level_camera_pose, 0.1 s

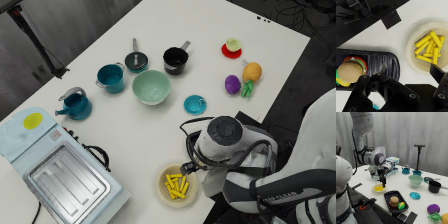R 110 775 183, -2 100 2, -91 -1 -41, 88. Camera 890, 0 89 45, 100 0 0
R527694296498600502409499459088

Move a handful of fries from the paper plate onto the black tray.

R519696289500600500404500474087
